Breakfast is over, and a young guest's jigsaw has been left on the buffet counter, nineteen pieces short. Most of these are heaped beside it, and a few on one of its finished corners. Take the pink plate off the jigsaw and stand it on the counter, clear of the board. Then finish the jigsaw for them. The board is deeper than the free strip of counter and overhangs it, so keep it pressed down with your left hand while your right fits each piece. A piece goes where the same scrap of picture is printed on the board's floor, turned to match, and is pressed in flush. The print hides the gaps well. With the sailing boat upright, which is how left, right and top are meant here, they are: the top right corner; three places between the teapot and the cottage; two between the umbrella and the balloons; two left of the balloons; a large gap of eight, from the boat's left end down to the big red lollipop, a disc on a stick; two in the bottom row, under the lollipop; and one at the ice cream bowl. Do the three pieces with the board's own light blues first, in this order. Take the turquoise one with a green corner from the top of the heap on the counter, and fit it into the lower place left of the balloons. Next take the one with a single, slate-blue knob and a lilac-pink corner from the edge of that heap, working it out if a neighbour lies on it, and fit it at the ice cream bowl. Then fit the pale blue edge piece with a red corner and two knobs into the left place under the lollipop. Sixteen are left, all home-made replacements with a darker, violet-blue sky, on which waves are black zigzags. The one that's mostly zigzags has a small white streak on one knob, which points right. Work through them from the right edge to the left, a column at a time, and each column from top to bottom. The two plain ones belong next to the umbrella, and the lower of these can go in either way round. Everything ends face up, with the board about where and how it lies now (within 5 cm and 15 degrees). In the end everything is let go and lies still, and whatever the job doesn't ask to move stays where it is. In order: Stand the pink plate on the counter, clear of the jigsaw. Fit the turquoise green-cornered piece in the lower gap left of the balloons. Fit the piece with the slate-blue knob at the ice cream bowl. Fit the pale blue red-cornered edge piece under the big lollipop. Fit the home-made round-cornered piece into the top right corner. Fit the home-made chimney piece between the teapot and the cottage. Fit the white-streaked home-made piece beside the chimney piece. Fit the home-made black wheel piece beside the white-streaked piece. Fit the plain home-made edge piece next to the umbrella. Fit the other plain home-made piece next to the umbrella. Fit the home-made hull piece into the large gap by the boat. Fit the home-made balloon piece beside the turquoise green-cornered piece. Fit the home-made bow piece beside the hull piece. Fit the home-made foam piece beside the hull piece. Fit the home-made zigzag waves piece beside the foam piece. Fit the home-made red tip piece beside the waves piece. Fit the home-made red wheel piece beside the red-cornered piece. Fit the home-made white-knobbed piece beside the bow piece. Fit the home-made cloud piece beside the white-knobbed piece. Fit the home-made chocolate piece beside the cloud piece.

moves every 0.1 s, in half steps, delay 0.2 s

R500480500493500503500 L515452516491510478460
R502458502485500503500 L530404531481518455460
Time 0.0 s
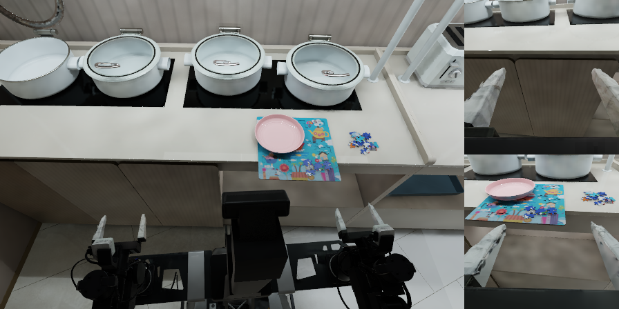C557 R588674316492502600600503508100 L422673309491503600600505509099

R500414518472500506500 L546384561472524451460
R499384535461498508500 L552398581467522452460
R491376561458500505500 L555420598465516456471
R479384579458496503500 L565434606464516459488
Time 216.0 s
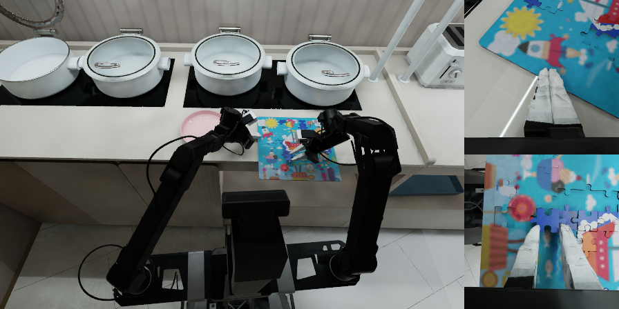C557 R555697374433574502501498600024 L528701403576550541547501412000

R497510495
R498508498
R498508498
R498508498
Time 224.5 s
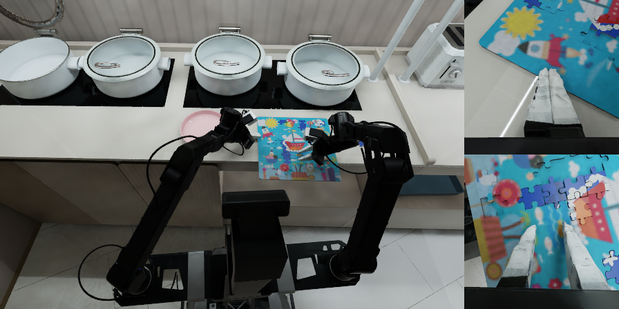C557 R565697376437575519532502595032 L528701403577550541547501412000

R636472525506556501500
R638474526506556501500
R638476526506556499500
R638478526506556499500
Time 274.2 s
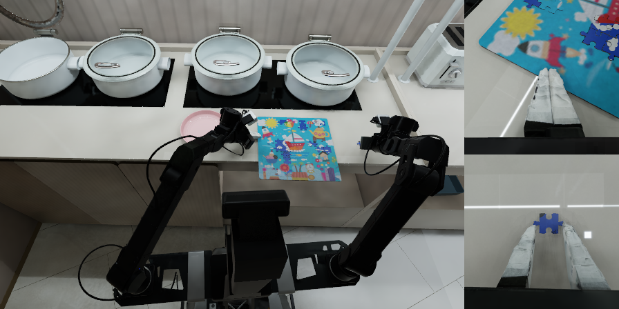C557 R630697393504574567600500495032 L528701403577550541547501412000

hold
R500496502
R500496502
R500496502
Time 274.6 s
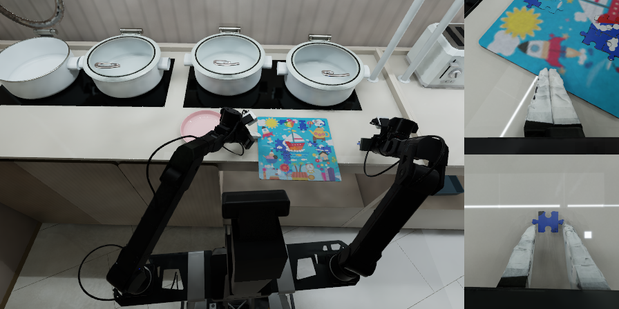C557 R630698392504574567600500495032 L528701403577550541547501412000

R500496502
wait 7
R500506500
R500512498
R501516496
R501520496
R501518496
R501518496
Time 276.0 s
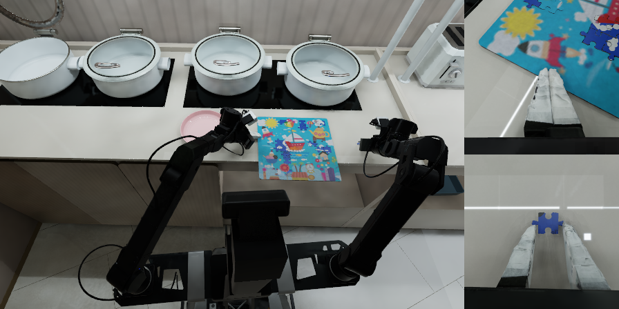C557 R630699393504573568600499495032 L528701403577550541547501412000

R501514496
R501510496
R500504498
R502504498
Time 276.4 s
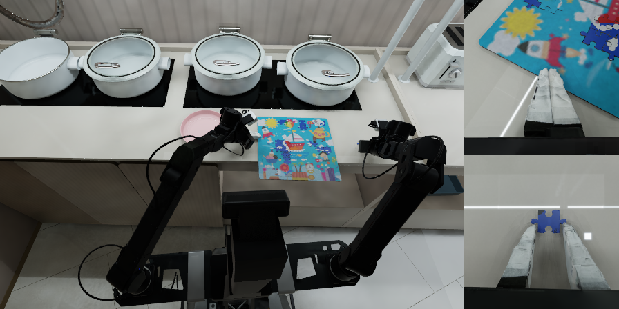C557 R630701392504574568600500495032 L528701403577550541547501412000

R500504498
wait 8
R500502500
R500504498
R500504498
R500504500
R502502500500500500487
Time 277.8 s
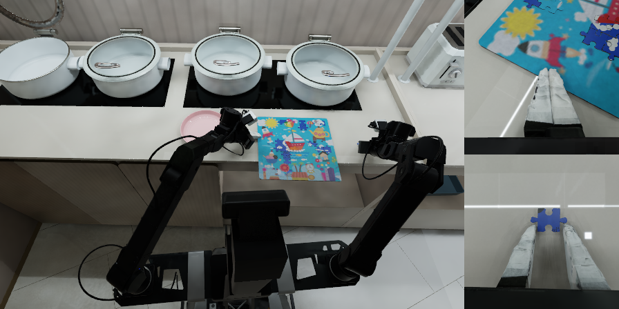C557 R630702392504574567600500495032 L528701403577550541547501412000

R502502500500500500487
R500500500500500500492
R500500500500500500495
R500502500500500500495
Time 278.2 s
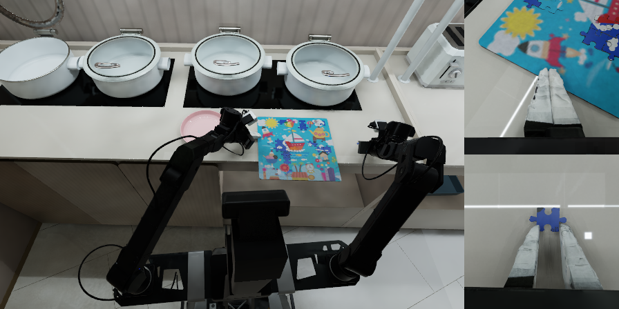C557 R630702392504574567600500495024 L528701403577550541547501412000

R502500500500500500495
R502492500502500500505
R502482500504500499500
R502472500502500500500
R500464500498500500500
R501468504
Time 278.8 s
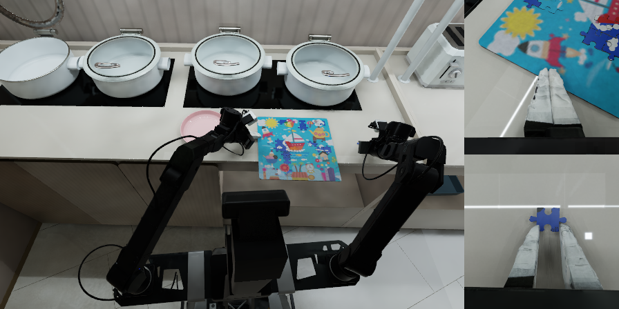C557 R630702392503574567600500495024 L528701403577550541547501412000

R501476506
R502490502
R502492502
R499492504
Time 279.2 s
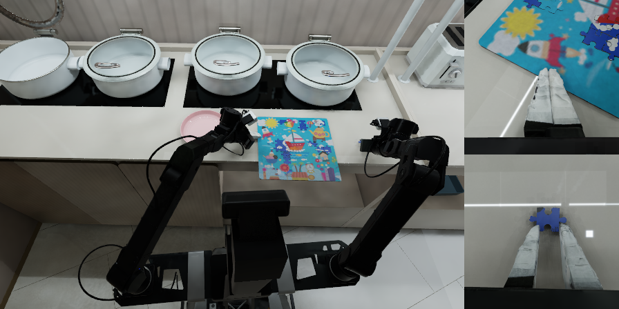C557 R630699391503575566600501495024 L528701403577550541547501412000

R499492504
R502492502
R502494502
hold
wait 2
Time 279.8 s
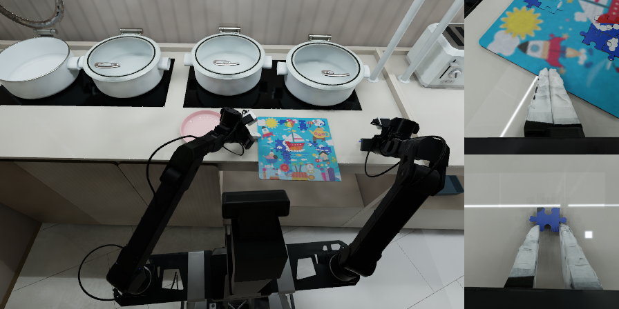C557 R630698392503575567600500495024 L528701403577550541547501412000

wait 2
R486498497500488500500
R474496496500478500500
R440490493500460502500
R414488492500446502500
R388486488502438502500
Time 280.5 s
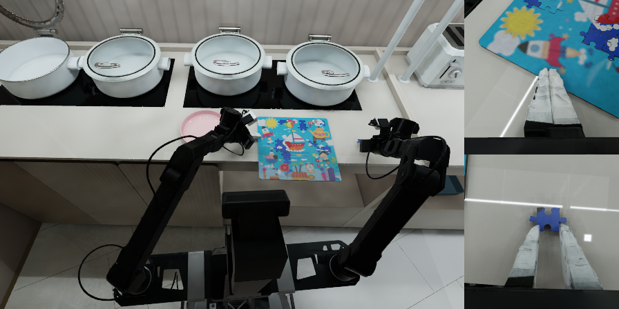C557 R626698391496575566600500507024 L528701403577550541547501412000

R378486486502438502500
R366490486500438502500
R362490487500438500500
R358494484498438500500
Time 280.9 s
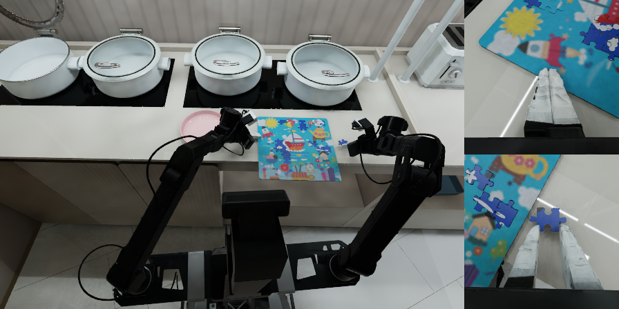C557 R605695388468574559588500548024 L528701403577550541547501412000

R358496484498438502500
R362500485500436502500
R370508486498436502500
R382512487496438501500
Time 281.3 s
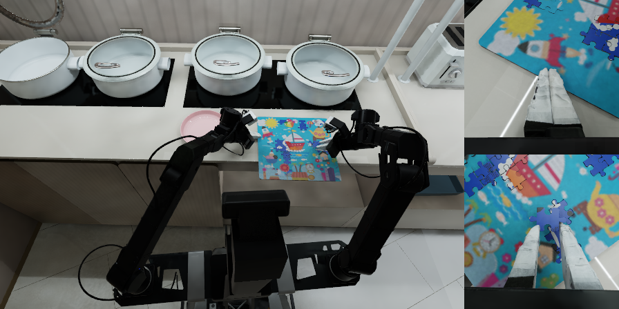C557 R578693385446574540558499581024 L528701403577550541547501412000

R392514489498438502500
R418516491498444502500
R440516493496452501500
R465520499496476499500
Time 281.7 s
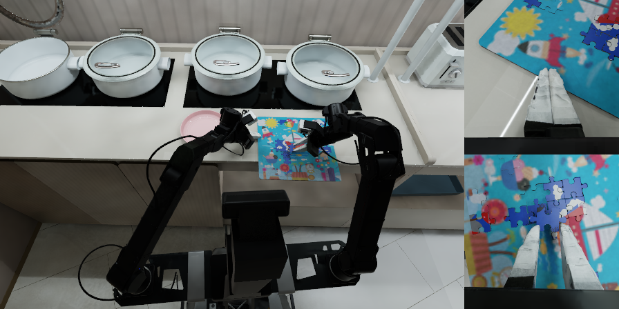C557 R556695382434574513517499598024 L528701403576550541547501412000

R481522502
R488520497
R491518494
R495512495
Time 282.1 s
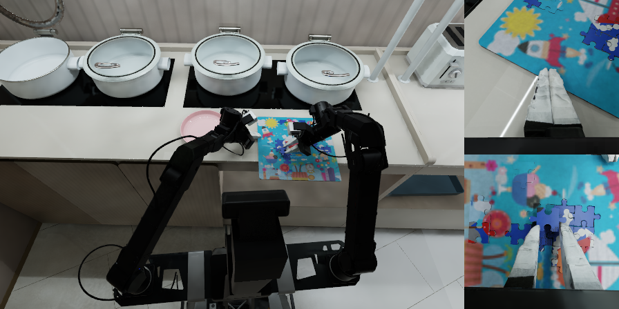C557 R549697382433574502501499600024 L528701403576550541547501412000

R497508495
R498506498
R498506498
R498504498
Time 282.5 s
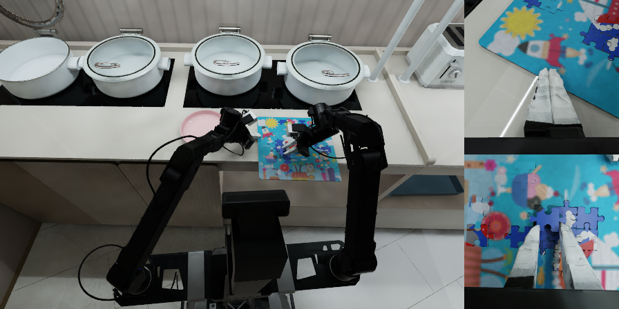C557 R549699381433574502501499600024 L528701403576550541547501412000

R498504498
R498504498
R498504498
hold
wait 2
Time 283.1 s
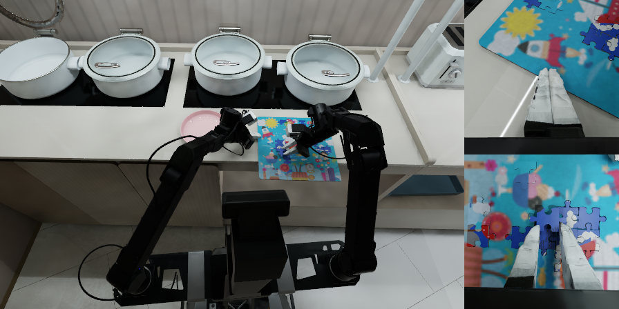C557 R548699381433574501502500600024 L528701403576550541547501412000

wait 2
R498502498 L500506502
R497504495 L500510502
R495508495 L498510502
R493510496 L498510502
R494508499 L498510502
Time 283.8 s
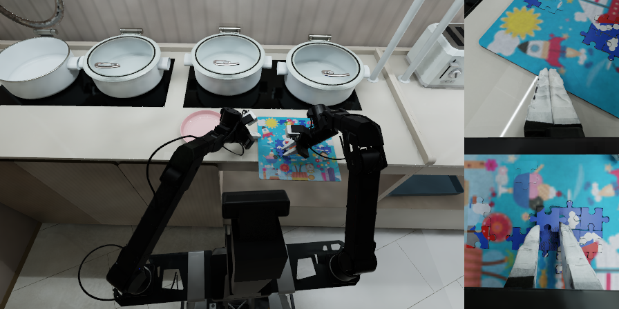C557 R548700381433574501502500600024 L528701403577550541547501412000

R498506500 L498510502
R502504500502500500514 L498510502
R502500500502500500509 L498510502
L498510502
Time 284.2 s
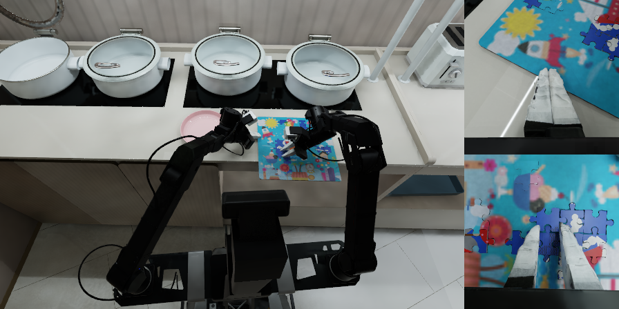C557 R547701380433574501501500600026 L528701403577549541547501412000

L498510502
L498510502
L498510502
R500494500 L498508502
R500490500502500500500 L498504502
R500484502504500501500 L498502502
R500482502
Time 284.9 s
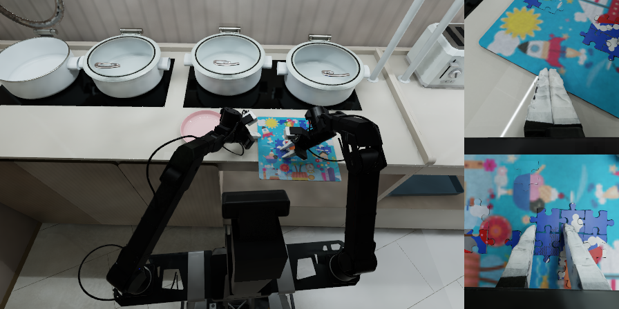C557 R547701380433574501501500600033 L528701403577549541547501412000

R500486502
R500492502
R500496502
R500496502
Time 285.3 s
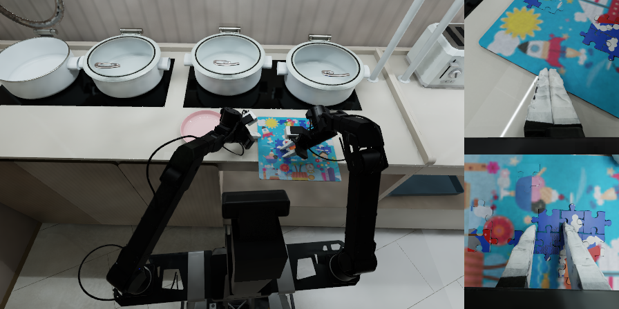C557 R547700380433574502501499600033 L528701403577549541547501412000

R500496502
R500496502
R500496502
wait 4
R490502500500500500467 L498504502
R482504500498500500467 L498508502
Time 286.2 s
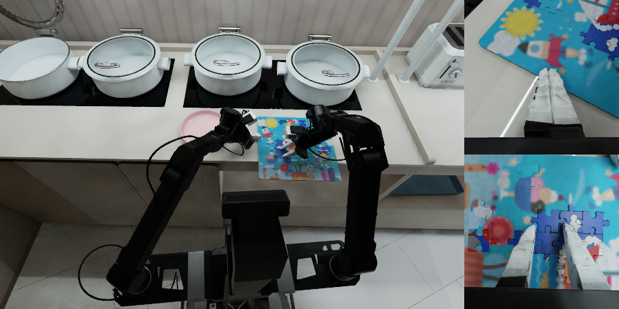C557 R547699380433574502501498600033 L528701403577550541547501412000

R478504499496500499482 L498508502
R480506498 L498510502
R492512498 L498510502
R502518498 L498510502
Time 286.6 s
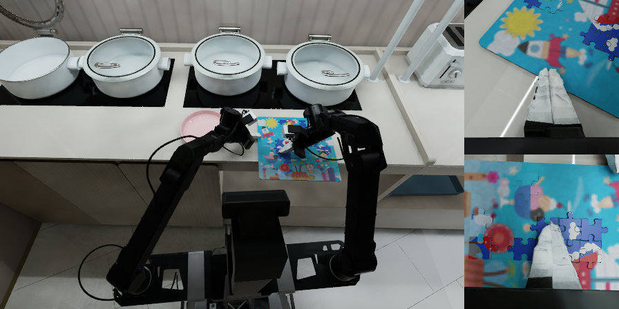C557 R544699380433574502502499600000 L528701403577549541547501412000

R507516497 L498510502
R505516497 L498506502
R504516499 L498500502
R504514499
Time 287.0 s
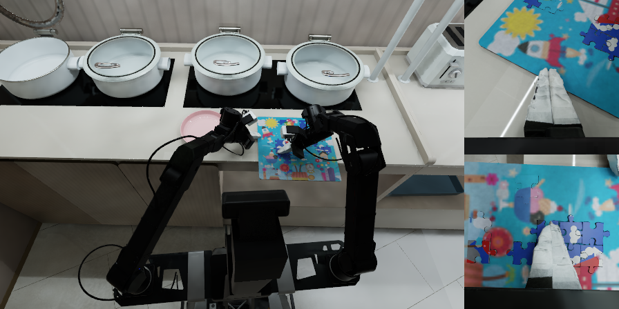C557 R544700380433574502502499600000 L528701403577549541547501412000

R503512497
R502510498
R502508498
R502506498
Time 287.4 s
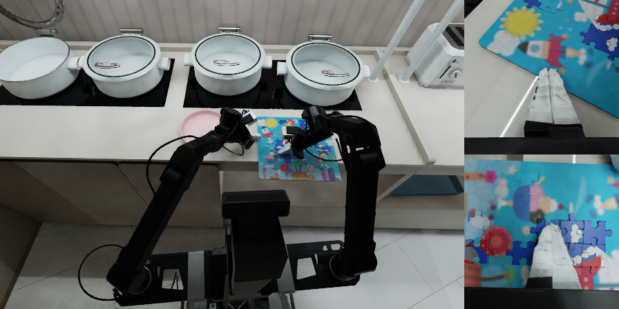C557 R544701380433574502502499600000 L528701403577550541547501412000

R502506498
R502506498
R500504498
R500502500
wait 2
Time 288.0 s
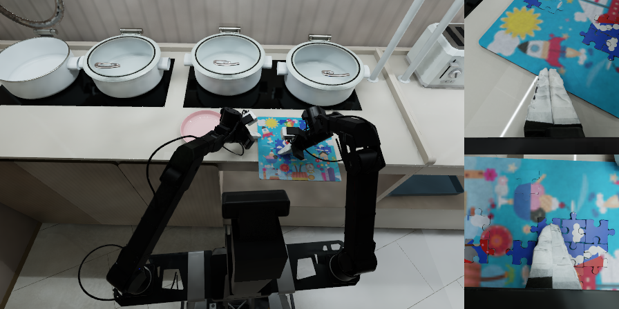C557 R544701380433574502502499600000 L528701403577550541547501412000

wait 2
R500492500 L498492502
R500484502504500501500 L500484502
R500476500502500500500 L494464501
R500472500498500500500 L490444500
R500470502500510500540 L458410485505500497540
R499474506502520500540 L431376477509500496540
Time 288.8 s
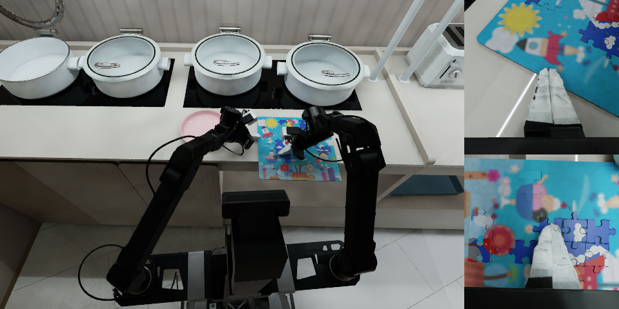C557 R544700379433574500502501600000 L528701401575553539547499412000

R500468500502538500540 L421360479514498491540
R502460498502554500540 L423350488521496486540
R501452494504558499540 L457380499523498487540
R502450492504556499540 L487410512523500489539
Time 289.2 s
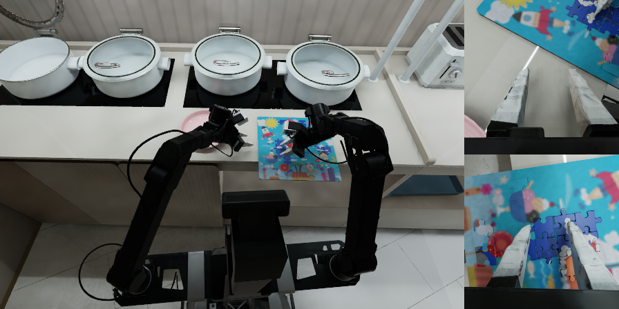C557 R545696382435575514524502597051 L515694393573559535546494412051

R506448491504556501524 L502428519521500490523
R508446491504556501509 L504436519519500490509
R510440492504556501500 L506434520519500490500
R510438494502556500500 L506434520519500490500
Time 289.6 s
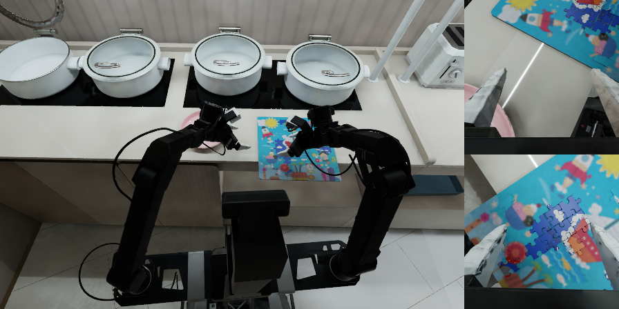C557 R548687382449576541564501577098 L511689391573558536547496412097

R513434495502558500500 L505446515516500491500
R513432495504556501500 L502464509510500494500
R515424495506556501500 L499484504
R518422494504556501500 L497496503
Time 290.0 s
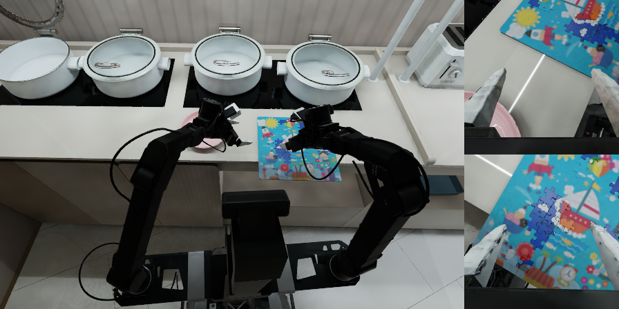C557 R552678381472577558591501542099 L512682393575552540547500412098

R515428495504548501500 L497498503
R513434499504540501500
R504460499502522500500
R494484501
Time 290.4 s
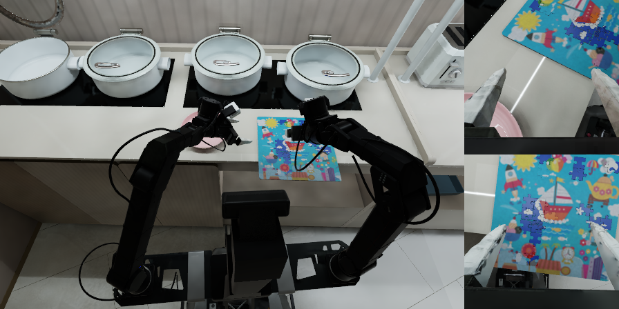C557 R558665380498576565600500503099 L512682393576552540547500412098

R494496499
R496496499
R496494499
R496496499
